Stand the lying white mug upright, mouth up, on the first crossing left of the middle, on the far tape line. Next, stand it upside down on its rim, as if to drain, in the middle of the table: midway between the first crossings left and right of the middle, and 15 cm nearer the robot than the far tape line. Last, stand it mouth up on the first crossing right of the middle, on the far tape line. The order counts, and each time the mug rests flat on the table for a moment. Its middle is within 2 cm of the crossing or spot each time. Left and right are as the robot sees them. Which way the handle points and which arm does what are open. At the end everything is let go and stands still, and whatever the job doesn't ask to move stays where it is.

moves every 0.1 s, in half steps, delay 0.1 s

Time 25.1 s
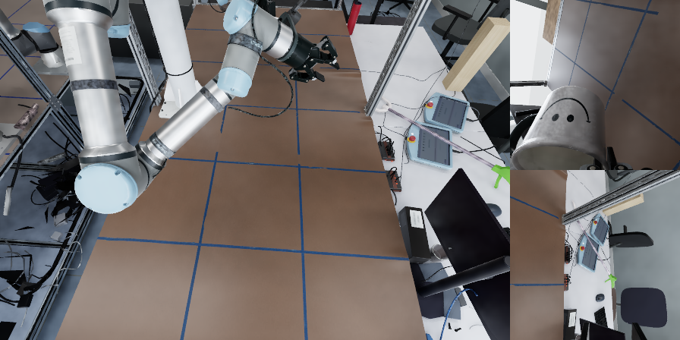C555 R555615415581555520557418495049 L519641516533566432473575560010

R546496631479438462500
R540496644479432456500
R531496655480430450500
R520498663479426444500
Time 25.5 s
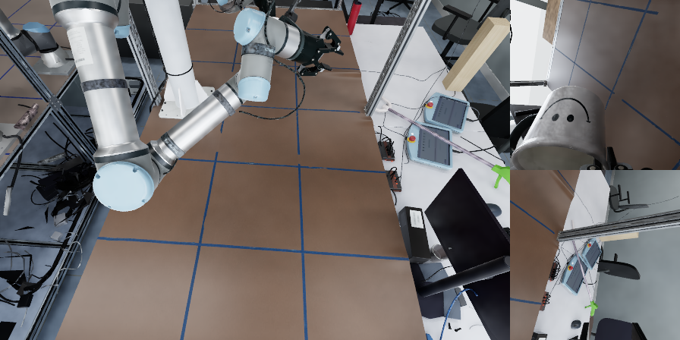C555 R561614431582544538541410516049 L519641516533566433473575560010

R508498668481426440500
R494500670484426435500
R478500666486426431500
R463502662489428429500
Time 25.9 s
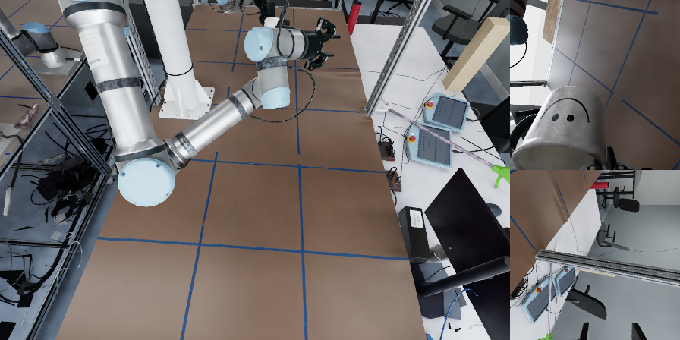C555 R562614452575528560510406532049 L519641516533566432473575560010

R448504653493430426500
R435506643499432426500
R423508630503436425500
R415510615507440425500
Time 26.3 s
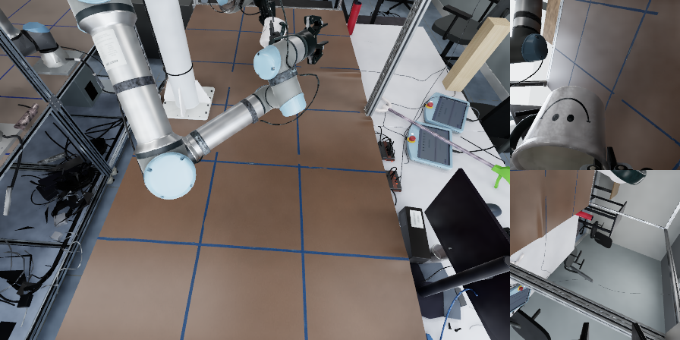C555 R557614468562511577476409532049 L519641516533566432473575560010

R407514600511444426500
R403516584513450428500
R404516570516454432500
R406518558518460435500
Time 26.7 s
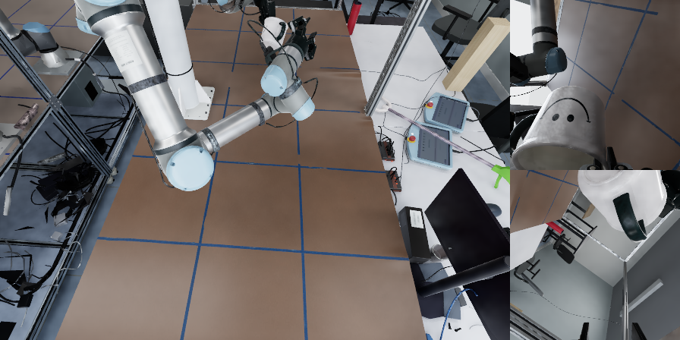C555 R546615481542491590442421519049 L519641516533566432473575560010

R411518545519466441500
R416518534520470447500
R425518525521474455500
R436516518518480464500
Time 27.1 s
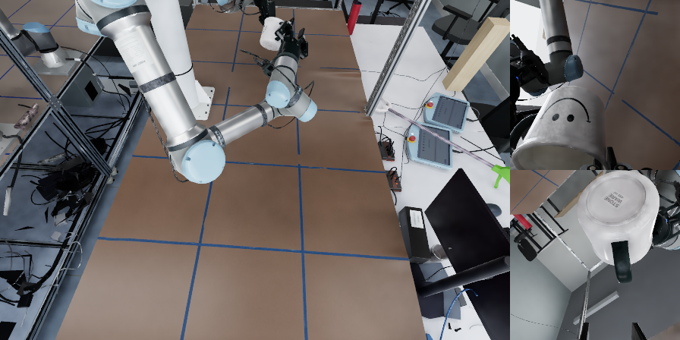C555 R534618487522475594421439502049 L519641516533566432473575560010

R449514512515484472500
R463510509511488478500
R476508505508492487500
R486504504505496493500
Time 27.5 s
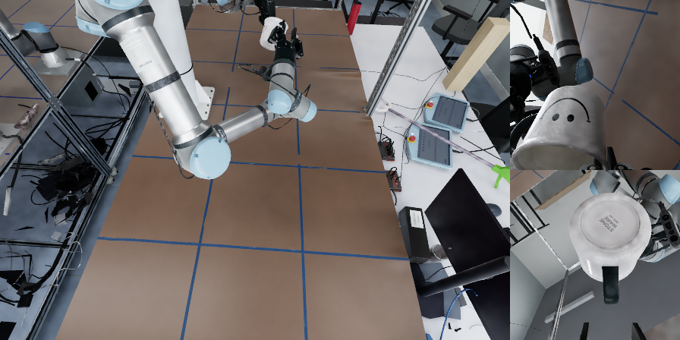C555 R529619488512467594414449493049 L519641516533566432473575560010

R492502503
R496502502
hold
hold
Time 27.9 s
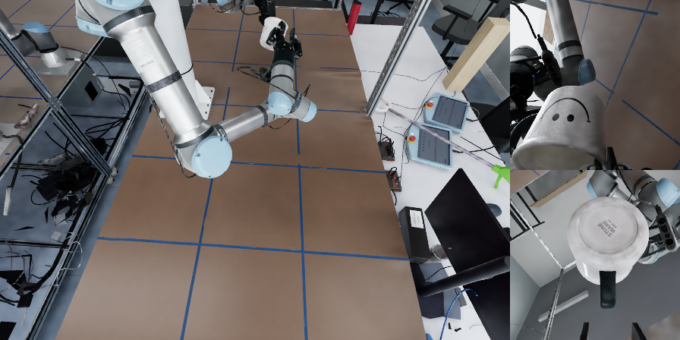C555 R528619489511465593414450491049 L519641516533566432473575560010

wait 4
L501494494
L505488489500498502490
L508480483
L511476476498496504490
L515472474
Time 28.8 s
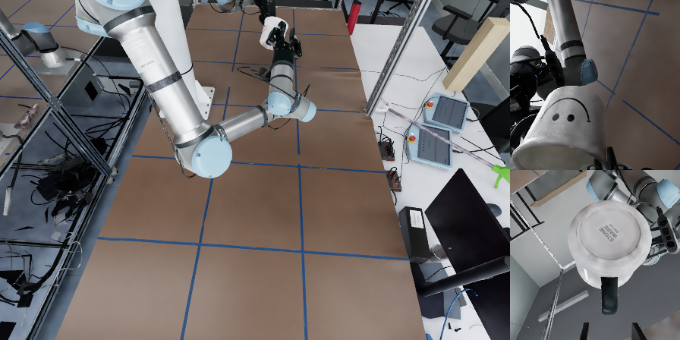C555 R528619489511466593414450492049 L519640514533566433472575560010

L517470472
L519472472
L519474474
L515478476
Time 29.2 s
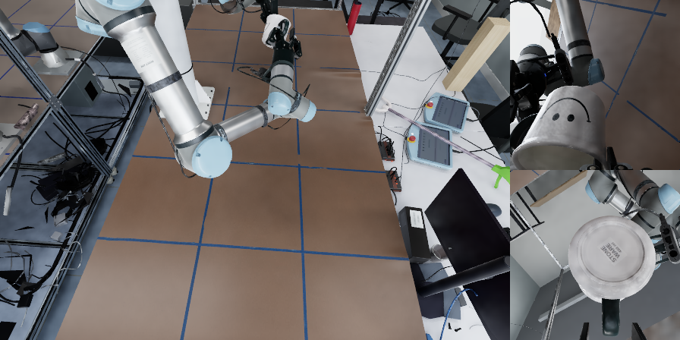C555 R528619489511466593414450492049 L521636511533566432471575559010

L514480480
L510486487
L507492491
L505496495
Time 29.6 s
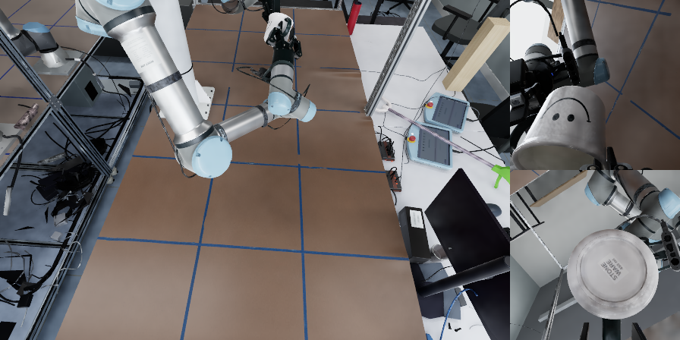C555 R528619489511466593414450492049 L522634508533566432471575559010

L504498498
hold
hold
hold
R500500500500500498460
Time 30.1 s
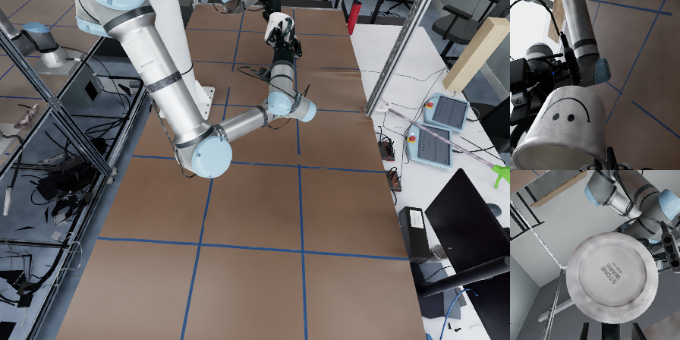C555 R528619489511466593414450492049 L523634508533566432471575559010

R502498498500500500460
R502498498500500500460
hold
R502500500500500500460
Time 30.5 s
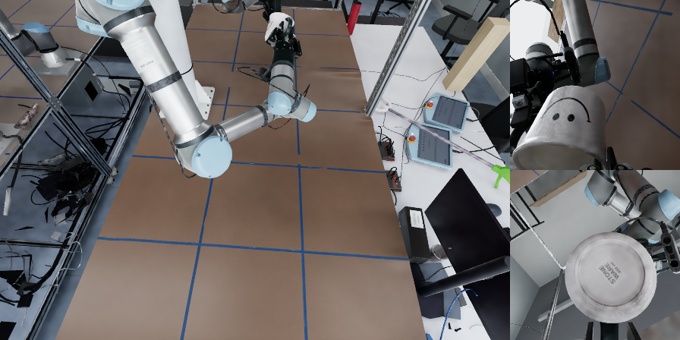C555 R528619488511466593414450492025 L523634508533566433471575559010

R500500500500500500475
R500500502500500500483
R500500502500500500483
R500500502500500500483 L500500502500500500540
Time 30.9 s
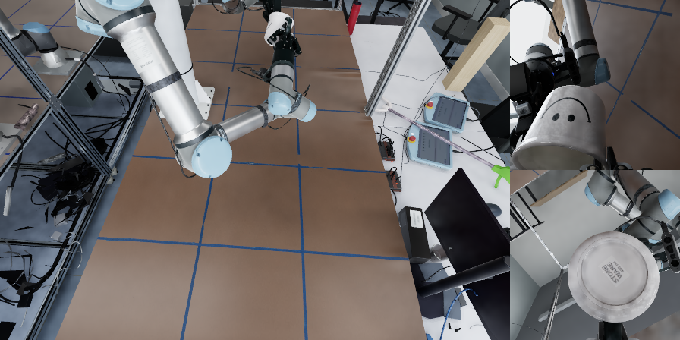C555 R528619488511466593414450492017 L523634508532566432471575559010

L500500504500500500540
L498498504500500500540
L498498504500500500540
L497498504500500500530
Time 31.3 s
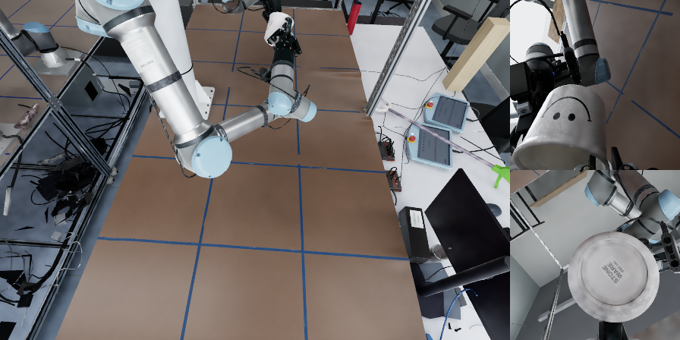C555 R528619488511466593414450492017 L523633508533566432471575559035

L497498506500500500515
L492486517
L486476530
L476454551
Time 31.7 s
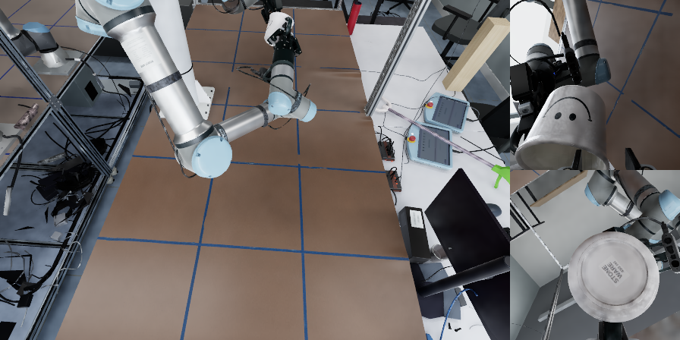C555 R528619488511466593414450492017 L522632509533566432471575559050

L468438568
L466436571
L466438569
L474456550
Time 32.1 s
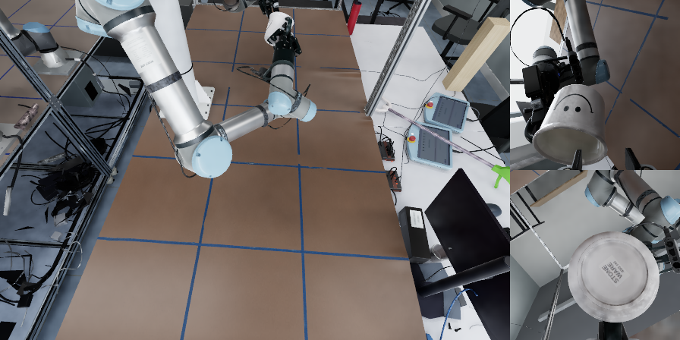C555 R528619489511466593414450492017 L519625517533566432471575559050

L482472532
L490486519
L495494511
L498498504
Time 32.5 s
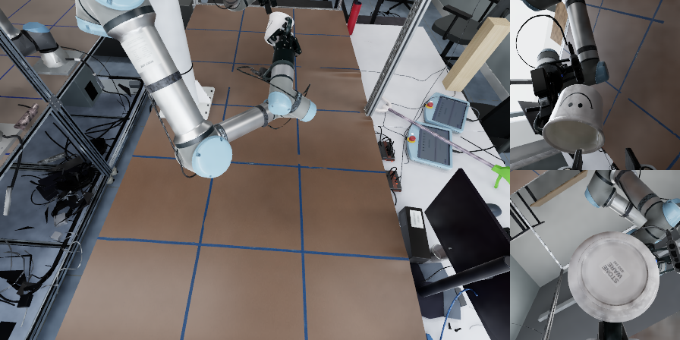C555 R528619489511466593414450492017 L517621520533566432471575559050

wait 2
L502504498
L502504498
L502504498
hold
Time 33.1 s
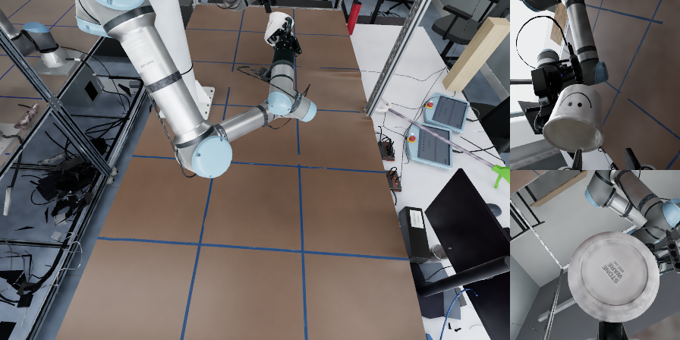C555 R528619489511466593414450492017 L516621521533566432471575559050

hold
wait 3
R500502502498500502490
R507510511497500508490
R517524524492500519490
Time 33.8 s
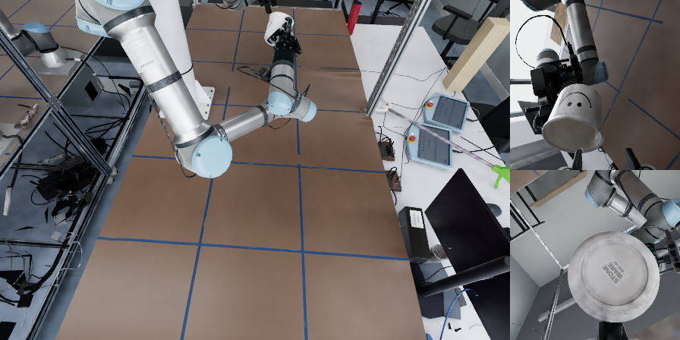C555 R528619489511466593414450492017 L517622521533566432471575559050

R527540541488500534490
R539560558482502549490
R549580573477502563490
R557602584473506576490
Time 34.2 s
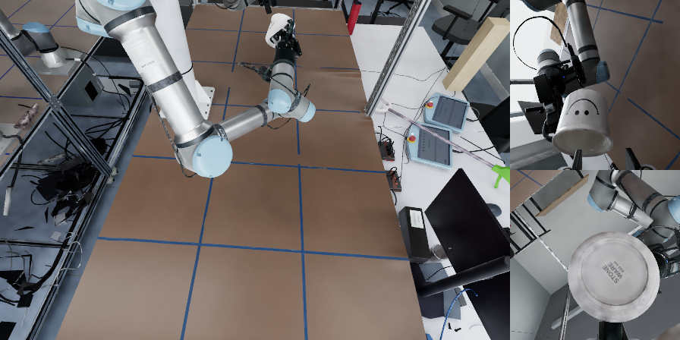C555 R532625494516473595423437496017 L517622521533566432471575559050

R560624593470508588490
R560646597468512601490
R556664600467514609490
R550684599466520617490
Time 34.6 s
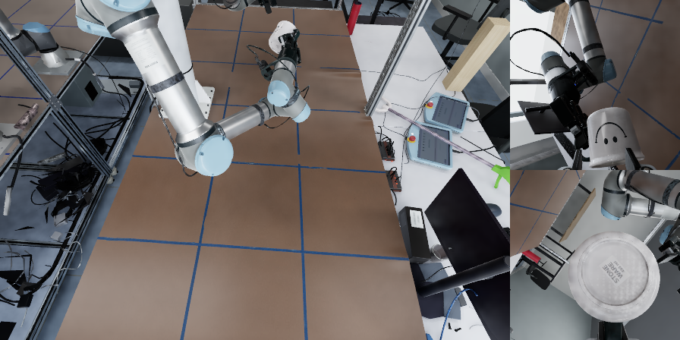C555 R540640505526494596452413508017 L517622521533566432471575559050

R541700592465524623490
R528716583463530627490
R515726573463536629490
R497734561461542630490
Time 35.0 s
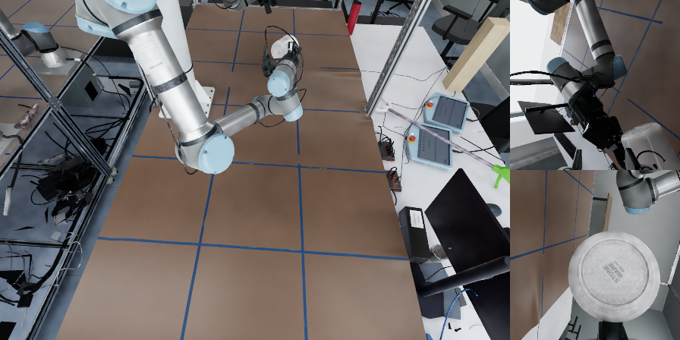C555 R545661514531520593496403523017 L517622521533566432471575559050

R482736549461548628490
R464732535459552626490
R450726522458556620490
R437714510457558614490
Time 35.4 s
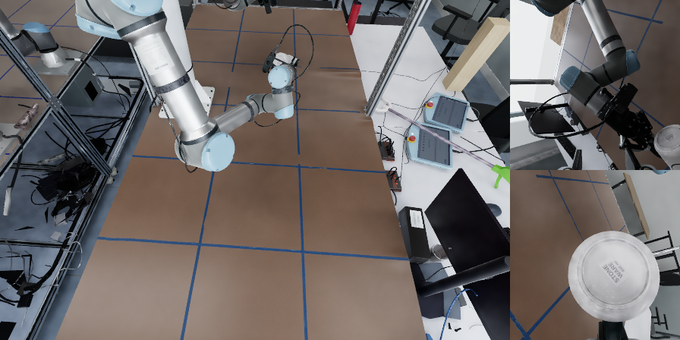C555 R543693521527555579557425533017 L517622521533566432471575559050

R425700499458560606490
R418682490459558596490
R415662484460556587490
R417642480461552575490
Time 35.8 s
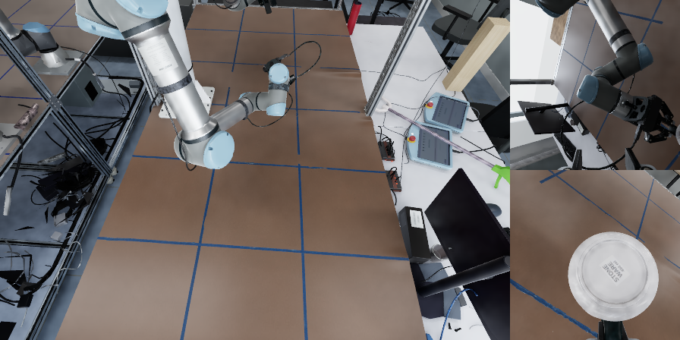C555 R536715521517575564587458526017 L517622521533566432471575559050

R421620479464548565490
R429598478468542554490
R441576481475534541490
R456550487482524530490
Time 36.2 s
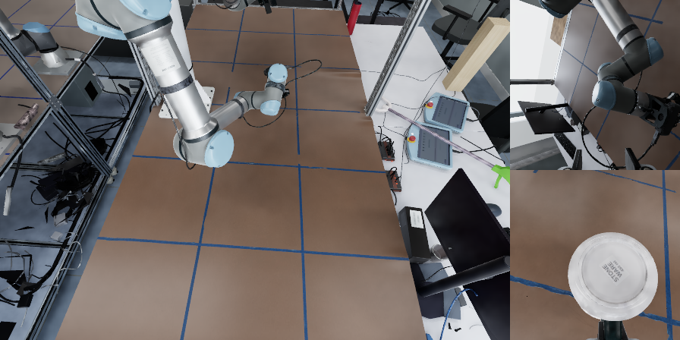C555 R527731518505587549599488511017 L517621521533566432471575559050

R471530493488516520490
R482516498493508511490
R490506501497504506490
R494502503
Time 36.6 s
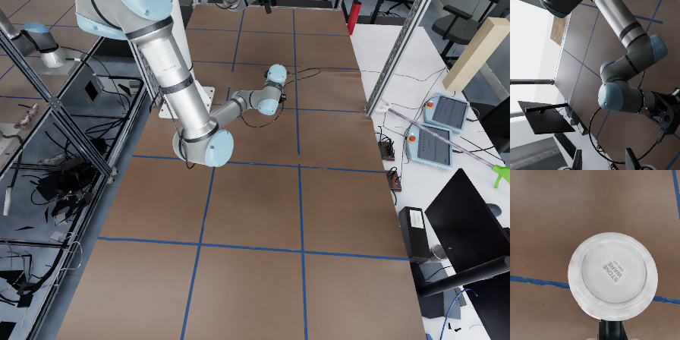C555 R523736516500590543600499503017 L517621521533566432471575559050

R497500504
R497498504
R497498504
hold
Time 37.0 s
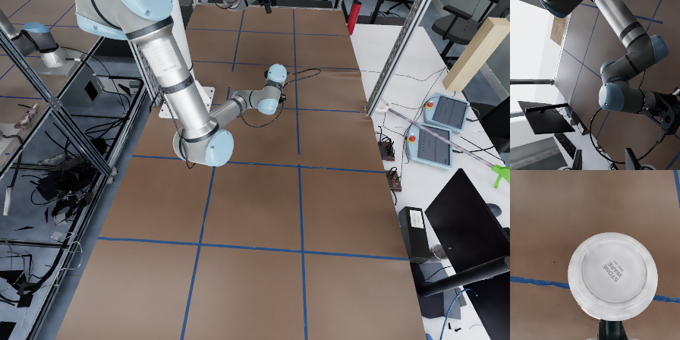C555 R522736516499591542600500503017 L517621521533566432471575559050

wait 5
R502502498500500498490
R504504498
R504506498498500496490
R504508498495500495490
R504510498495500495490
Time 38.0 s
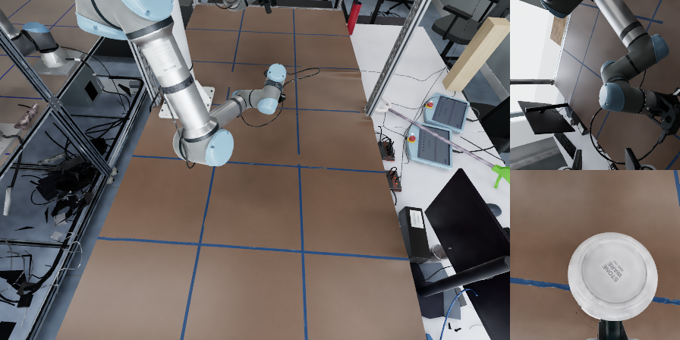C555 R522736517500591542600499503017 L517621521533566432471575559050

R503510496496500497490
R503510496496500497490
R503510496
R504510498496500497490
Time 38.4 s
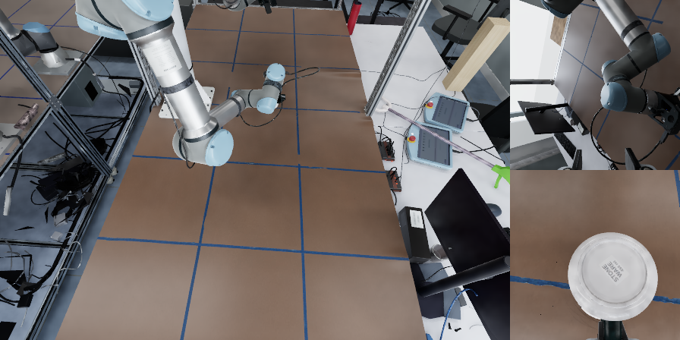C555 R523737517502591541600497503017 L517621521533566432471575559050

R504508498495500495490
R504508498495500495490
R504508498495500495490
R504508498
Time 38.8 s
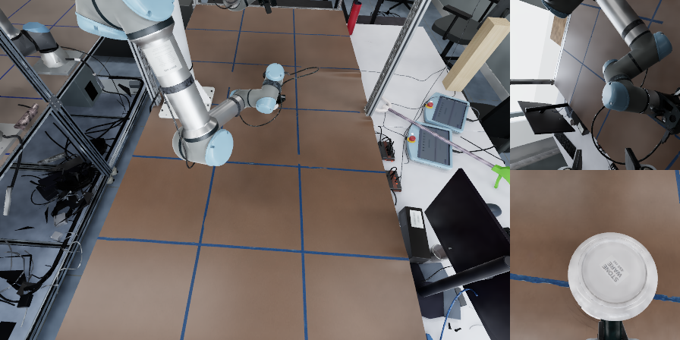C555 R523738516503592539600495503017 L517622521533566432471575559050

R502508498
R502510498
R500510498
R500510498
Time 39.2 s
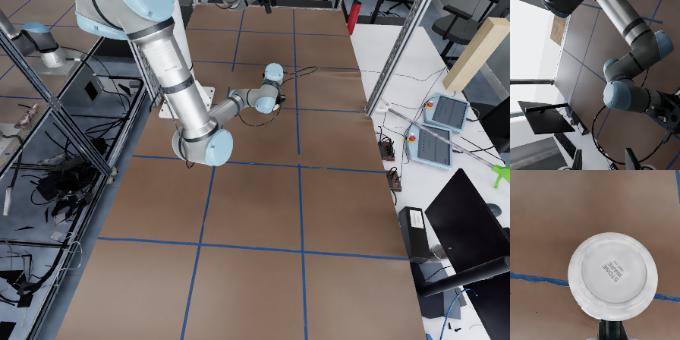C555 R523739516504592538600494503017 L517622521533566432471575559050

R502512498
R502510500
R502512500
R502510500
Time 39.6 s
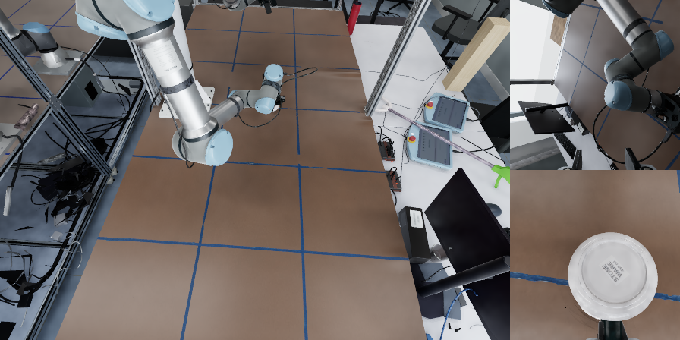C555 R523740516504592538600494503017 L517622521533566432471575559050

R500510500
R500510498
R500510498
R500510498
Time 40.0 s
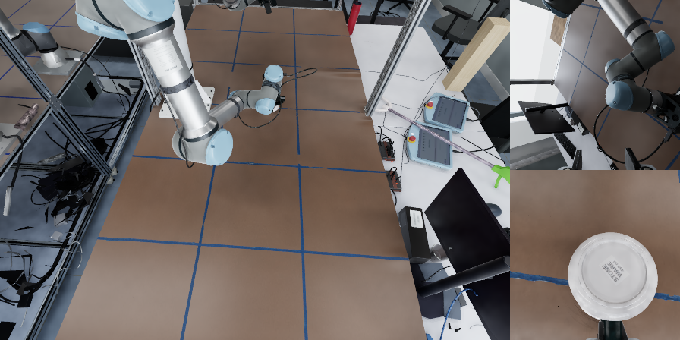C555 R523741516504592538600494503017 L517622521533566432471575559050

R500510498
R502510498
R502510500
R502510500
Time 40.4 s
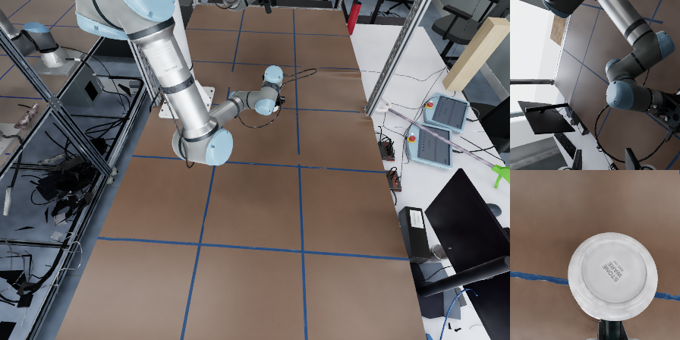C555 R523742516504592538600494503017 L517622521533566432471575559050

R502510500
R500510500
R500510498
R500512498
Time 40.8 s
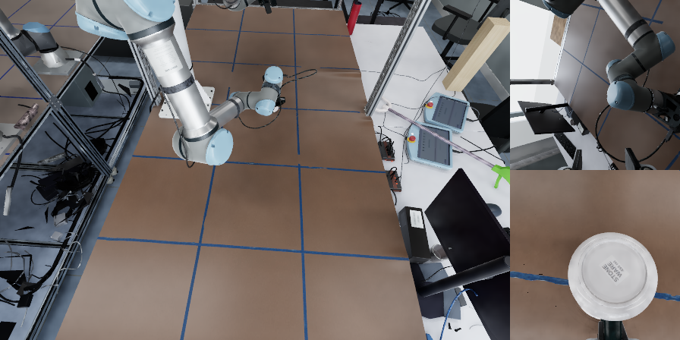C555 R524742517505592538600494503017 L517622521533566432471575559050

R500512498
R500500500
hold
hold
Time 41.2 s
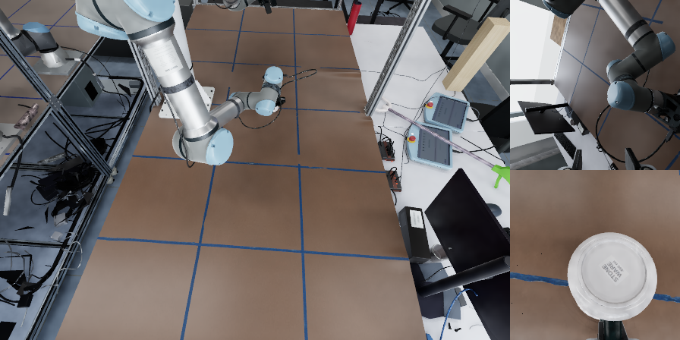C555 R524742517505592539600494503017 L517622521533566432471575559050

hold
hold
hold
hold
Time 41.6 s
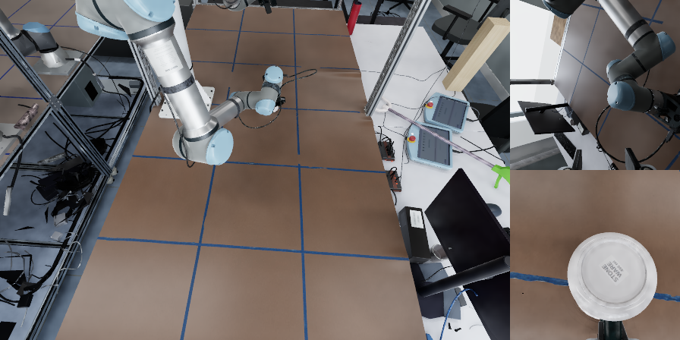C555 R524742517504592538600494503017 L517622521533566432471575559050

hold
R502500500502500500525
R502500500502500500525
R502498498502500498525
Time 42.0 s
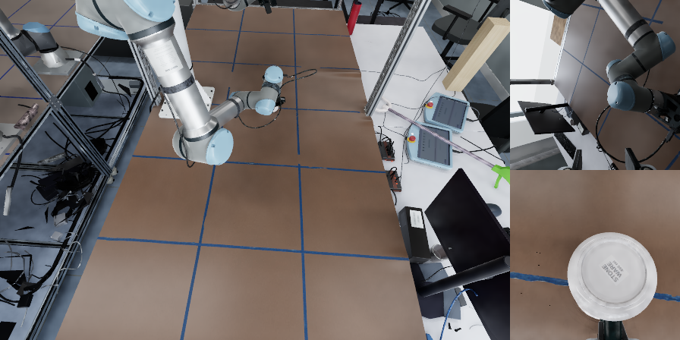C555 R523742517504592538600494503017 L517622521533566432471575559050

R502498496500500500525
R502498496500500500523
R502496496500500500507
R501478488
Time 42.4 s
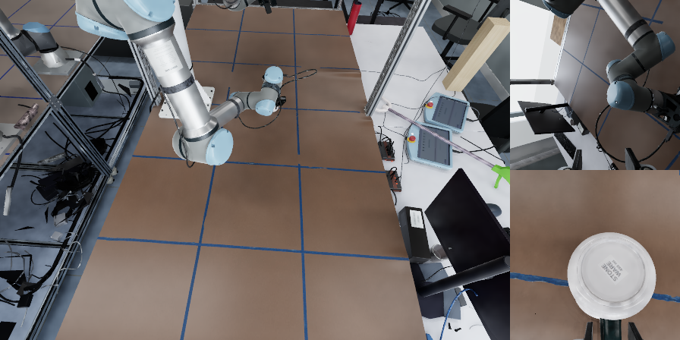C555 R524742517504592539600494503042 L517622521533566432471575559050

R500460482
R494424465502500498500
R488392449505498495500
R476370432515496488500
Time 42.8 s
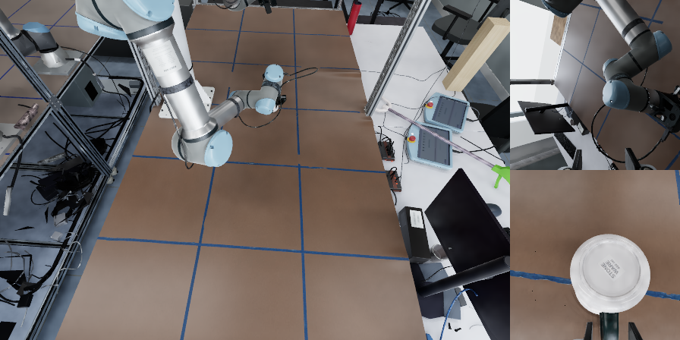C555 R523737515505592539600494503042 L517622521533566432471575559050

R464358422524494483500
R455354415532492478500
R449350412537492475500
R447350410539492473494
